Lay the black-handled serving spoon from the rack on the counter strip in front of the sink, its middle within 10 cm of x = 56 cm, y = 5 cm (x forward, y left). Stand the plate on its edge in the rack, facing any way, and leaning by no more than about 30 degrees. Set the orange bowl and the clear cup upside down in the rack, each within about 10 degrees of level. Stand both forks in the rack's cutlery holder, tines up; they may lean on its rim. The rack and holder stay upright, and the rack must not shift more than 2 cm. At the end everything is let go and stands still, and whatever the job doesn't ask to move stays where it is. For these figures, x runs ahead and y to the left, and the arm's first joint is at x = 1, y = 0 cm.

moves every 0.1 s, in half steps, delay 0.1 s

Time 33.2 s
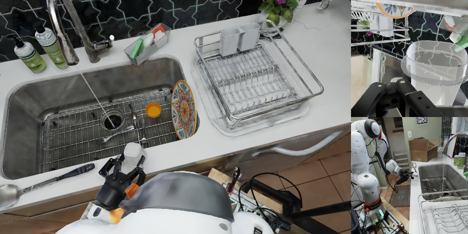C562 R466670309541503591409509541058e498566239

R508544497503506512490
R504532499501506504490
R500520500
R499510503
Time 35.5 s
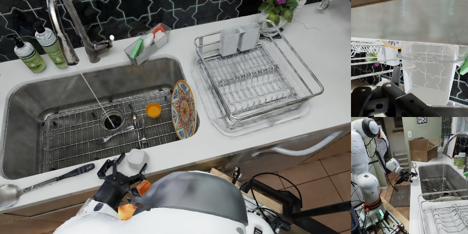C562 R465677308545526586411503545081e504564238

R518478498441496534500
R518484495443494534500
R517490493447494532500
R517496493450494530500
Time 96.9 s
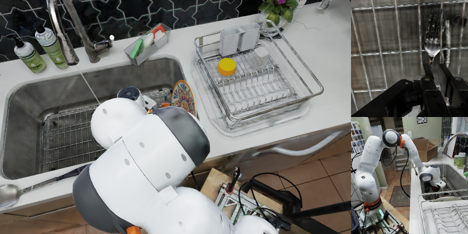C562 R460735353499600505401500484015e486586274

R497532509500494500500
R498526508
R498518508
R501512509
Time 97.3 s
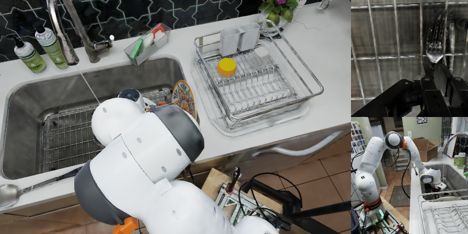C562 R459739354500600504402501482015e485589277

R501506509
R501504509
R501504509503496501493
R500504507503496501493
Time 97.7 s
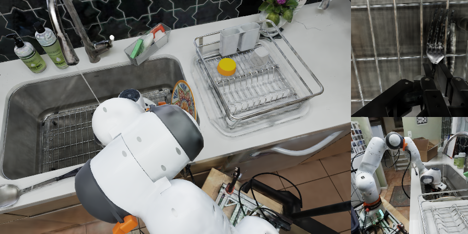C562 R459740354500600504402500482014e484590278

R500504507503496501495
R502504506
R502504506
R502504503
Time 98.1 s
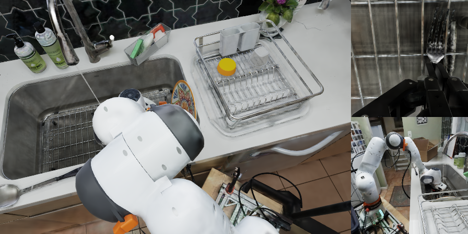C562 R459740354499600504402500480009e485590278

R501504502
R501504502
R503504501
R502504499
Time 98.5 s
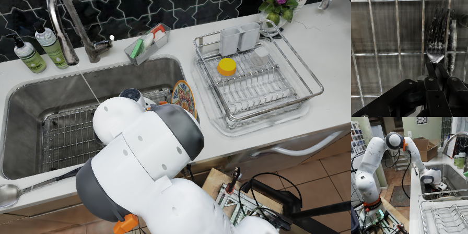C562 R459740355499600505402500480008e485590278

R502504499500500500491
R502504499500500500491
R502504499500500500491
R502504499
R502504499
R502504499
R502504499
R503504498
R503504498
R503504498
R503504498
R503504498
R503504498
R503504498
R503504498
R503504498
R503504498
R502502496503498501491
R504500495507496500491
R503498493508494502491
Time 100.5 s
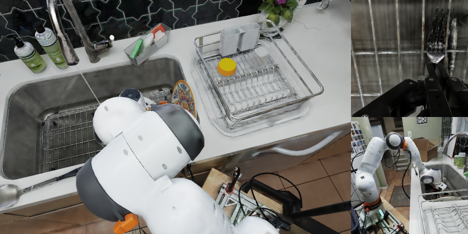C562 R459740355499600506402500479008e485590278

R505498489508494502491
R507496485507494500492
R509496484507494500492
R509496484
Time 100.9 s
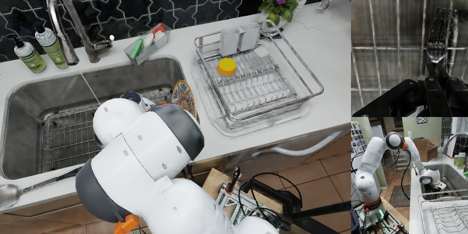C562 R458739356498599510403500477008e485589278

R509496484
R509496484
R509496484
R509496484
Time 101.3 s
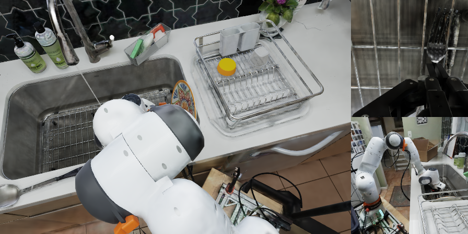C562 R458739356497599513403501475007e485589277

R509496484
R509496484
R509496484
R509496484
R509496484
R509496484
R509496484
R509496484
R509494484
R509494484
R509492484
R509490484
R509490484
R509490484
R509490484
R509490484
R509490484
R509490484
R509490484
R509490484
R509490484
R509490484
R509492484
R509492484
R509494484
R509496484
R509496484
R500500500500500500492
hold
R500498500
R501496497
R501494497
R501494497
R501496494
R503496493
R503496491
R504496488500498500492
R505498487
R506498484
R508498480497496499492
R509500477
R509500477
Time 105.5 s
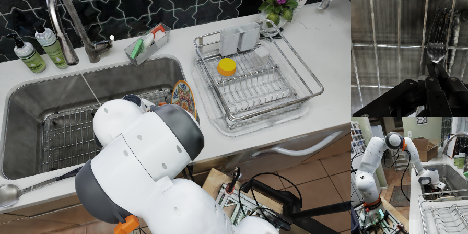C562 R458739356497599514403501474006e485589277

R509500477497498499495
R509502477
R509502477
R509502477
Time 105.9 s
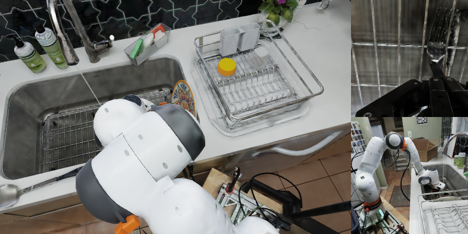C562 R458739356497599514404501473000e485589277

R509502477
R509502477
R509502477
R509502477
R509502477
R505488487492502498500
R501476497488504496500
R501464494477506494515
R501450494468508493515
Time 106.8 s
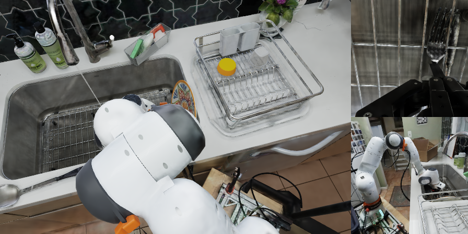C562 R458739356497599512404500474001e485589278

R503442493466510489513
R503436491466510489500
R504444488473510489500
R505452487479508490500
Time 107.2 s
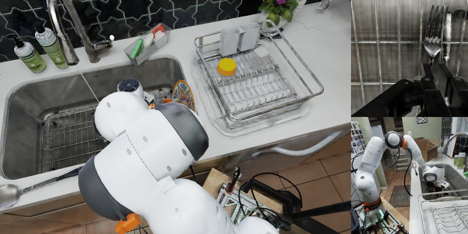C562 R458734357499600497403499477015e486588278

R507464485487506492500
R510472486490504492500
R510476486493504493500
R511478488494504492500
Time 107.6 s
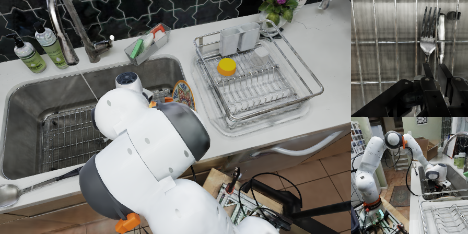C562 R457732356500600492402498478015e487588278

R510476490495504493500
R510476490495504493500
R509478492497504495500
R504480492
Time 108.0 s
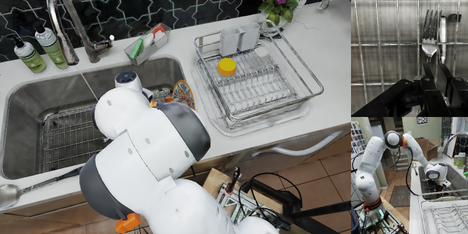C562 R458731356502600490402500479015e487588278

R502486492
R500494493
R500500493
R503504493
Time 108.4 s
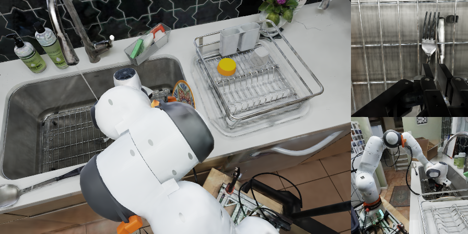C562 R458729356502599489402500480015e488587277

R503506493
R503504498
hold
hold
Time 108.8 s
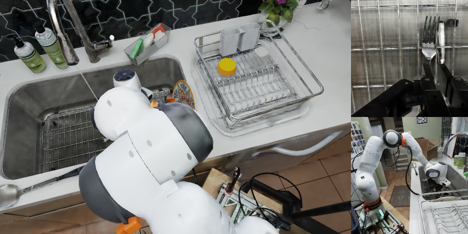C562 R459729354503599489402501480015e487587277

R498500504
R498500504
R498500504
R498500504
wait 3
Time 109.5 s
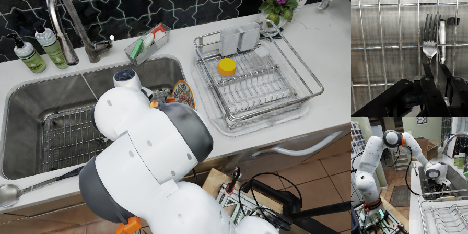C562 R459729355503599490402501480015e487587277

hold
R496520505
R496536512
R494550516
R492562520
R490560521
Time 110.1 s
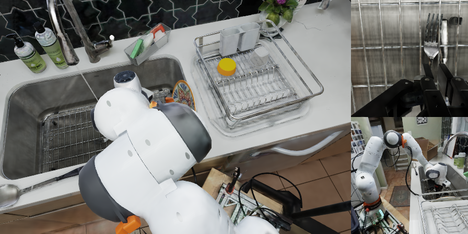C562 R459731355504599490402502480015e487588278

R489554522
R489546522
R489540520
R488530518
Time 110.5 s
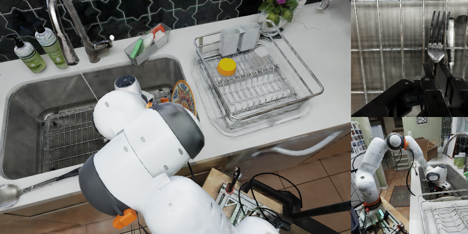C562 R459737356505599491402503480015e485591280

R487524516
R489518515499500506500
R489516515499500506500
R490516514497500507493
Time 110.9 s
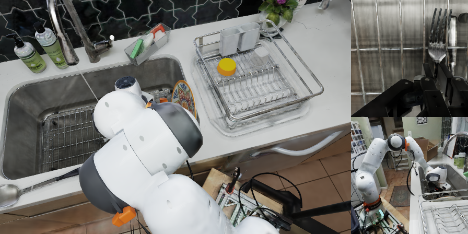C562 R459739356505599491402503480015e484593281

R489516512496500505493
R492516513498498504495
R496512508
R497508502
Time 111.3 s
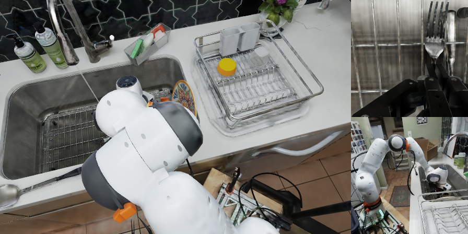C562 R458740358503600490402501480008e484594282

hold
hold
hold
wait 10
R501500497500500500491
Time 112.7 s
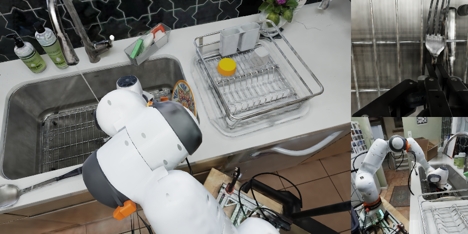C562 R458741358502599490402500479008e484595283

R501500497500500500491
R502500499500500500493
R499498503500500500495
R501498504503500501495
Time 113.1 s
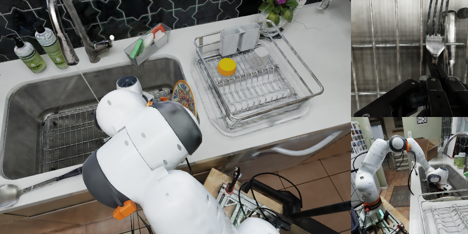C562 R458741357503599489402500479005e484595283

R501498504503500501495
R501498504
R501498504
R501498504
R501498504
R501496504506494501495
R501494504508488502495
R501496502506490501495
R502496496504492499495
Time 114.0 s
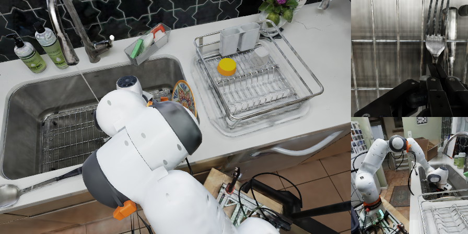C562 R458741358502600491403500476005e484595283

R504498495
R504498495
R505498494
R505498494
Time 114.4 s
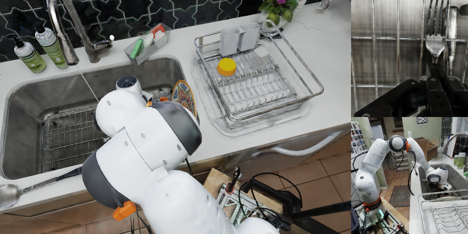C562 R457741358502600492403500475005e484595282

R505498494
R505498494
R505498494
R505498494
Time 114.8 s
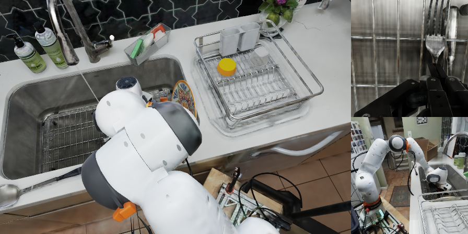C562 R457741358502600493403500474005e484594282

R504498495
R503498498
hold
hold
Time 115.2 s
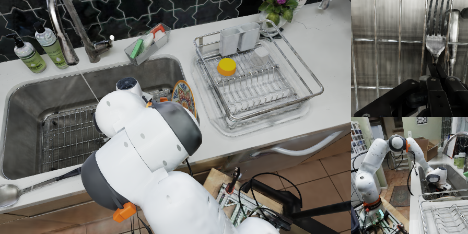C562 R458741358503600493404501474005e484594282

hold
R500490500
R498482501
R499472503
R499462503
R499448503
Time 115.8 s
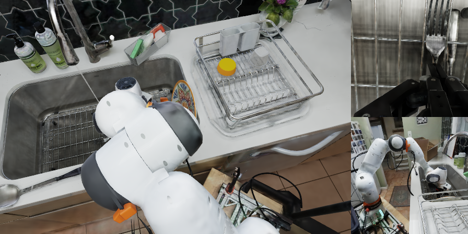C562 R458740358503600493404501472005e485593282

R502438499
R516426501
R528416502496504501495
R542398508494500499495
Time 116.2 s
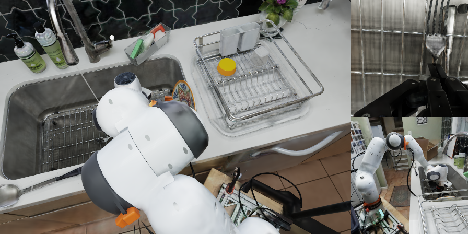C562 R458733360503600494404501472005e487589280

R550382509492496498495
R542354505485482493495
R532332500480468492495
R515314497476456490495
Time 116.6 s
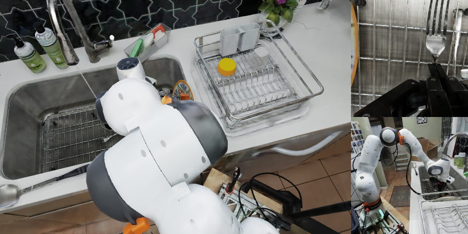C562 R465717362506599492405503468005e493582275

R504304499475450488495
R501304504474446487495
R500308507473444485495
R511314516472442480495
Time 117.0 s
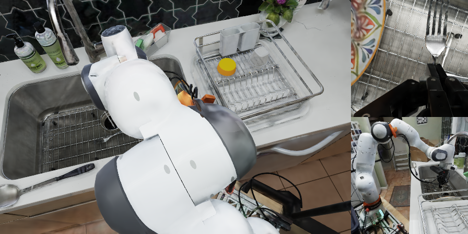C562 R467690360516597483416504445005e499575270

R521320524473442478495
R547332540474442472495
R566344554473442468495
R589366573474444462495
